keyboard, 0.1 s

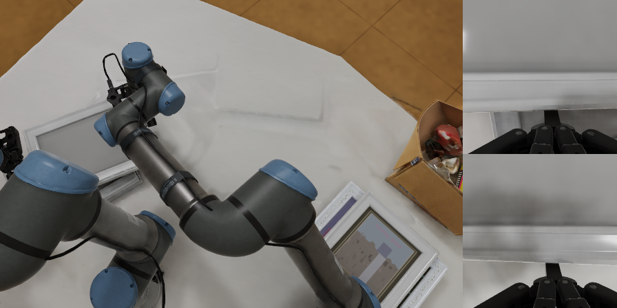R -267 1061 457, -12 98 -17, -40 11 91, 0. L -624 1062 302, 21 98 -3, 39 -11 -91, 1. Camera 1148, 0 95 31, 100 0 0

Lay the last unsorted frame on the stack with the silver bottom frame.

R> a4 r1 s3 L> a3 s5 x1
